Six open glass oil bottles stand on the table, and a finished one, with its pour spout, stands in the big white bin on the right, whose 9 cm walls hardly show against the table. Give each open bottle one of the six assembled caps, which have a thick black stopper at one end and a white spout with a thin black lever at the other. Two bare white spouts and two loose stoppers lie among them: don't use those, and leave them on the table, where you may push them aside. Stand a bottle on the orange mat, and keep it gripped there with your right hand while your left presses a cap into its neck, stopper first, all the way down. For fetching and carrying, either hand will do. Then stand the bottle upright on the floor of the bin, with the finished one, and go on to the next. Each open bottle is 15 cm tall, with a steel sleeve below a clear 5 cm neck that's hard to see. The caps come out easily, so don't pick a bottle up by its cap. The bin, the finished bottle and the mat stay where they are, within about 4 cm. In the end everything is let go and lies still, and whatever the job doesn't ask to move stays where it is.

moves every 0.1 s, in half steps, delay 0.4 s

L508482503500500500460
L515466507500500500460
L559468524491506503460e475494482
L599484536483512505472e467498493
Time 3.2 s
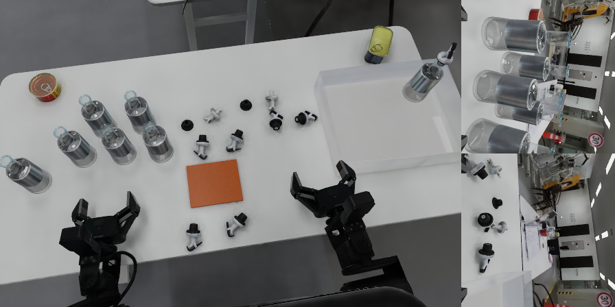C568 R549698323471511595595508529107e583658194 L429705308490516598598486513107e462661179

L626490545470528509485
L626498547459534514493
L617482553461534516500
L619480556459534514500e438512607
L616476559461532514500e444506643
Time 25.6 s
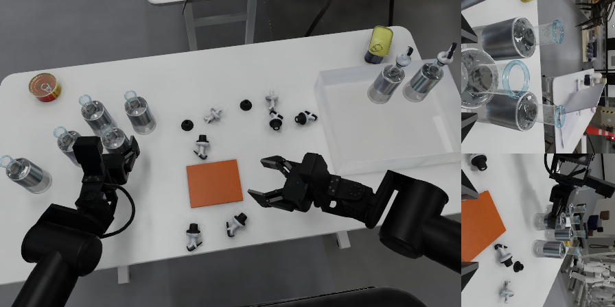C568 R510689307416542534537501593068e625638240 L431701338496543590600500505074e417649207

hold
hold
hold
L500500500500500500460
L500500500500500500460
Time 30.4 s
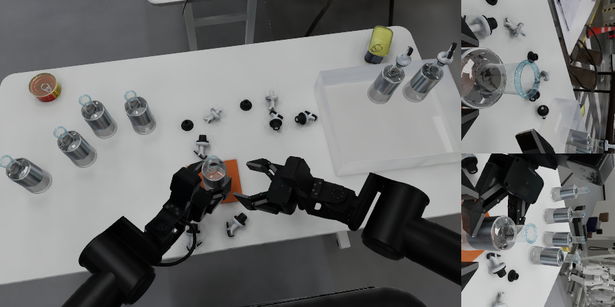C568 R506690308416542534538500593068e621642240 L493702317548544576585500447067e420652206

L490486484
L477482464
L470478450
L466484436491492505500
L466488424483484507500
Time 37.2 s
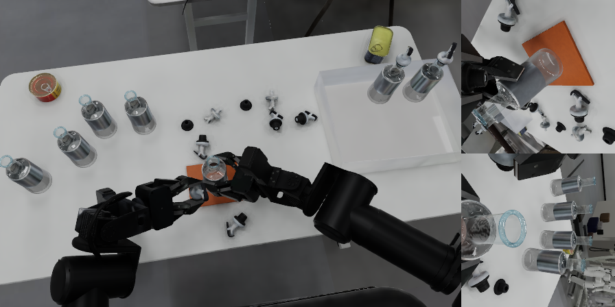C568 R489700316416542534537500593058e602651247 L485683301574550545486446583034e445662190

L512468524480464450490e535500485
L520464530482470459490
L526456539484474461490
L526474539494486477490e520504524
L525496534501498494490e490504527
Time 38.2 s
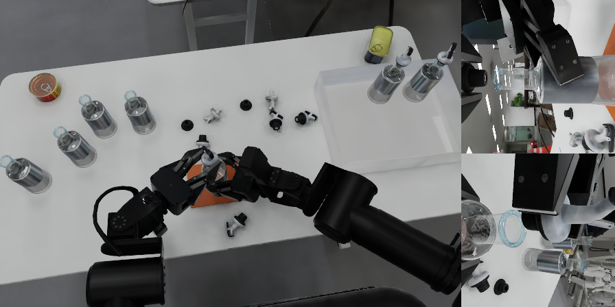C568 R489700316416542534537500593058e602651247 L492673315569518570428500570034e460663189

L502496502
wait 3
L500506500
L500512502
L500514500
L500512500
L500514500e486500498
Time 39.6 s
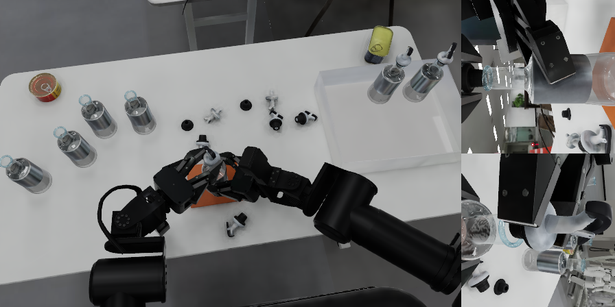C568 R489700316416542534537500593058e602651247 L492675315569518571428500570034e459663190

L500520498
L498518498
L498520498
L498524498
L498528498
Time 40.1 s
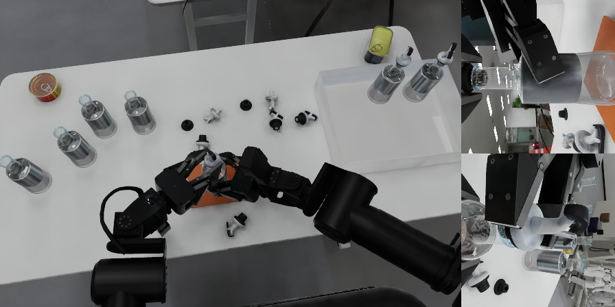C568 R489700316416542534537500593058e602651247 L492678315569517571428499570034e458663190

L500500500500500500490
hold
hold
hold
hold
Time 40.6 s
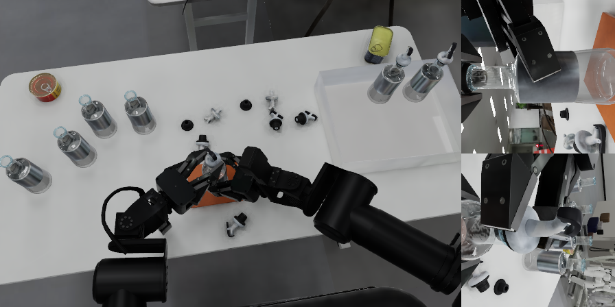C568 R489700316416542534537500593058e602651247 L493678316569515571429498570034e458663190

L500502500500500500540
L500504500500500500540
L500502500500500500537
L500500500500500500518
L500498500500500500505
hold
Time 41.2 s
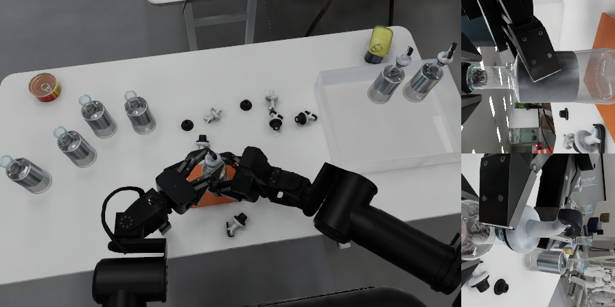C568 R489700316416542534537500593058e602651247 L493679316569516571429498570047e458663190

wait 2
R509480508 L486496488
R520460515 L470492473
R554448541502506502490 L446502483506504513500
R577440561503510505490 L432510497512508528500
R602448573504522503490 L437514514519512544500
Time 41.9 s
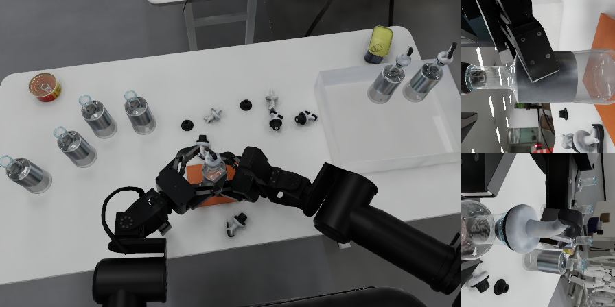C568 R490700316416543533537501593058e604650247 L492678315569516570429498570074e456663190

R604448572503532505490 L452512521524516554500
R604446570503538505490 L466510521523518556500
R602444569504540503490 L470508520524518554500
R600440571504542503490e527490474 L472508522524518554500
R600440571504544503490e518494477 L470510521523518556500
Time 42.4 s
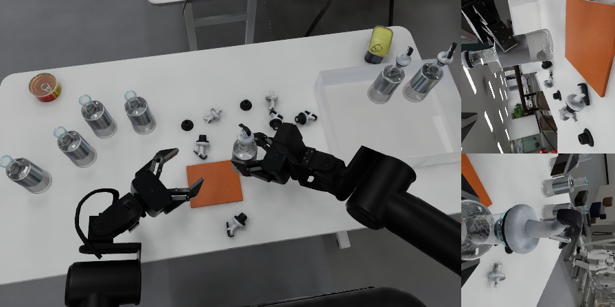C568 R512691330423544546551501586058e614644246 L478680314569527567439470574074e446661190

R602442573503544505490 L470508521525518557500
R604442574503542505490 L470508520525518557500
R603448578506542503490 L472508520524518554500
R603452579506542503490 L472506520524518554500
R600474581503542505490 L470506520523518556500
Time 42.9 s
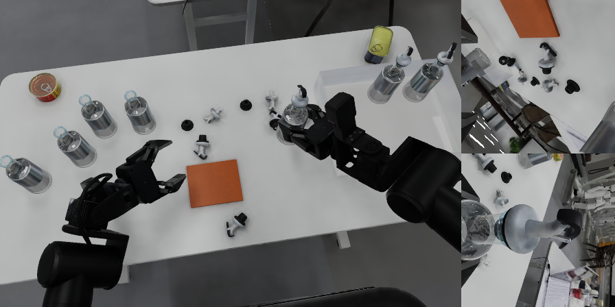C568 R540681347446545572580500560058e622641241 L471683319560546565477432570074e431658197

R599486587506542503490 L472506520525518557500
R585522585504534503490 L474504520526518555500e477484517
R571548585503526505490 L475506518524518554500e479486515
R545578562503514505490e441530529 L474504520524518554500
R520592540504504503490 L474504520524518554500
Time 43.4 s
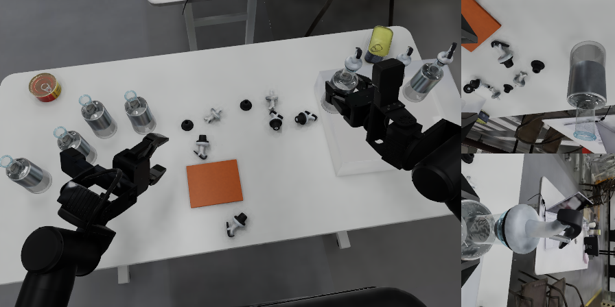C568 R565676364474544586596499529058e621641242 L464686323545558568521419555074e422653202

R501580518 L474504520524518554500
R496554512 L475506518524520554500
R490516511 L477506519524520554500
R491498507 L475508516522518554500
R490498500 L475508518522518554500
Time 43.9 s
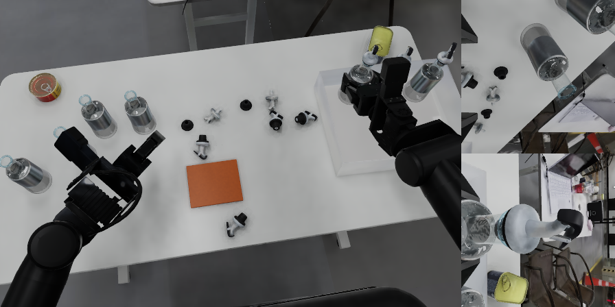C568 R580698378488544589599499514058e610647248 L455688329523560577571436529074e416648205

R490498500 L472510520522518554500
R490498500 L469514527522516550500
R490498500 L466518533519514548500
R490498500 L477522539511510530500
R494498501 L491520543506504513500
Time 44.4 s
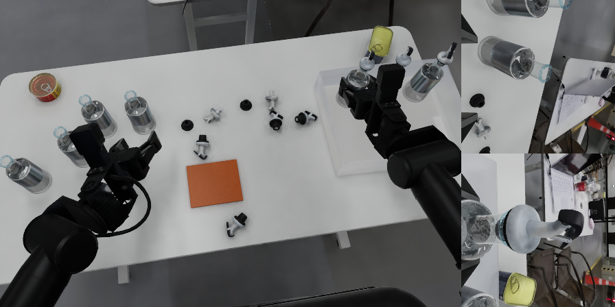C568 R581700379488542590599500513058e606648249 L448690334508550587597477505074e412645209

R496498501 L497510528
R496498501 L502502511
L501498504
hold
hold
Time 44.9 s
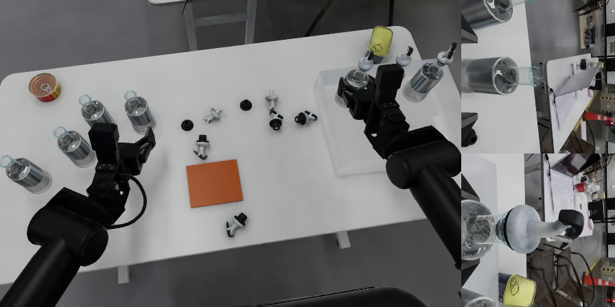C568 R580700379488542590599500514058e606648249 L443694342503542591600500497074e413645213

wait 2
R500498500500500500514 L498502510
R502498500500500500510 L497506520
R502478486500500500509 L498512538
R506460473 L500518553
R494450440502494500500 L501520559
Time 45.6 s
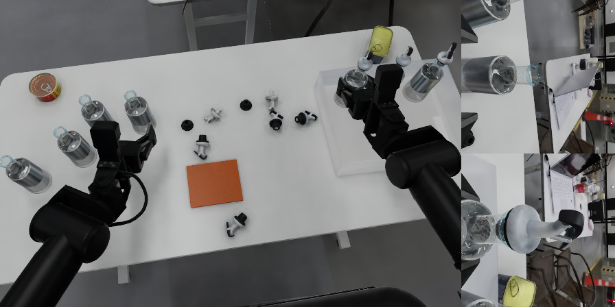C568 R579700379487542590599500514059e607648248 L443695343503542591600500496074e415646216

R476452413500486500500 L501520559
R449476390500468498500 L501514545
R433492386500456498500 L501508531
R423508386498452498500 L499504516
R414508393500450498500 L501502506
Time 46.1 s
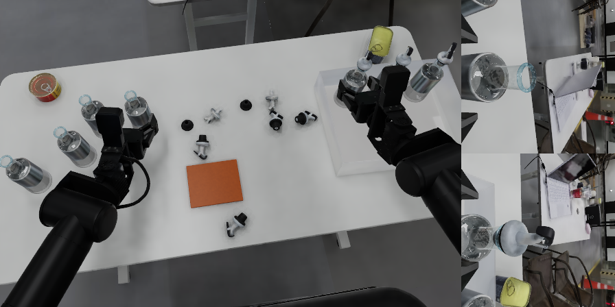C568 R575691368482542589598502519068e615646241 L443700355503542591600501496074e421648224

R409504398500450498500
R405500401498450498500
R404494403500450498500
R404492403502450498500e506494499
R407492402502452498500e500500502
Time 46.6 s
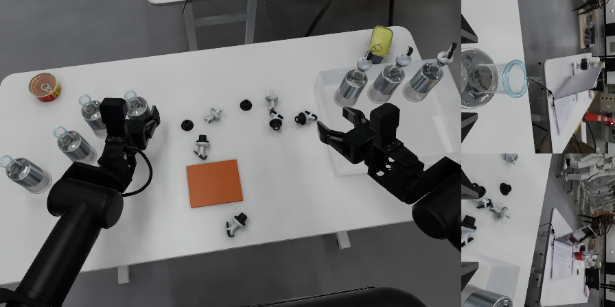C568 R554690341446542574581501558068e627640231 L443701359503542591600500497074e424648229

R407492400500454500500
R410496406500464500500
R413498415500476500500
R425506447500488500500
R442512484
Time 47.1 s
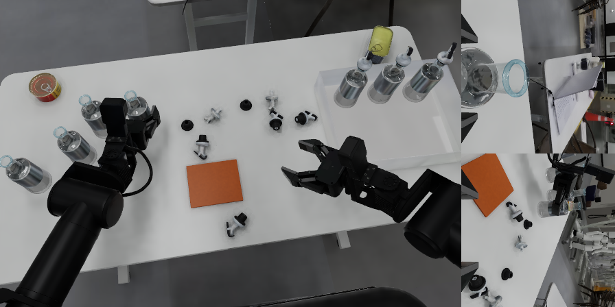C568 R529689315420542543548500588068e628638230 L443701359503542591600500497074e424648229

R471506503
R491500503
R503500505
R501500504
R501500504
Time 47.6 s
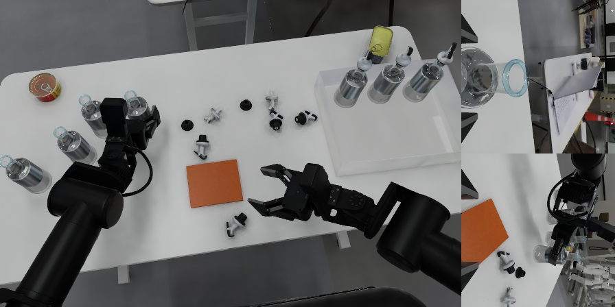C568 R513690304416542534538500593068e624642231 L443701359503542591600500497074e424648229

R502500502
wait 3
L500500500498502500460
L500500500498502500460
L498498500500500500460
L498498500500500500460
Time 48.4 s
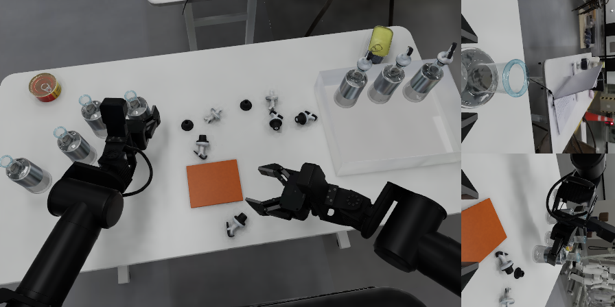C568 R513690305416542535538500592068e623643231 L443701359503542591600500497074e424648229

L498498500500500500460
L498500500500500500460
hold
hold
L504482488
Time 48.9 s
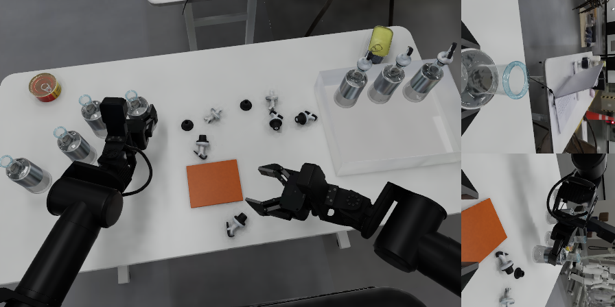C568 R513690305416542535538500592068e623643231 L443701359504543590600500496058e424647228

L509464479
L544464454502506500490
L576474431502512500490
L606494412498526498490
L612502411498534500490
L610502410500536500490
L612500411500538500490
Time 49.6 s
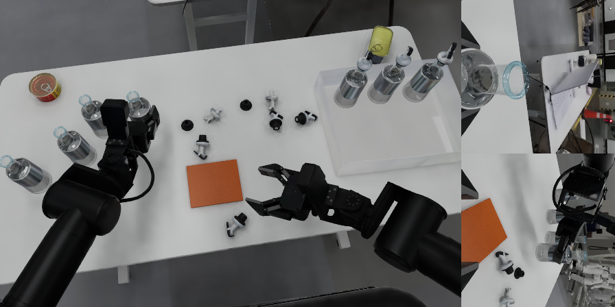C568 R513690305416542535538500592068e623643231 L451694351506541591600501493058e419647223

L613504413500538500490
L615506415500538500490e504508474
L608512420498530500490e516516476
L601516427498520498490
L571526453500512498490
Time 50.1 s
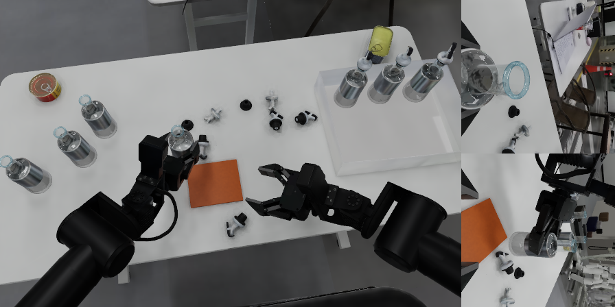C568 R513690305416542535538500592068e623643231 L479693329535541584592501461058e415647213

L539538474
L512528490
L507512495
L504502499
L502502498
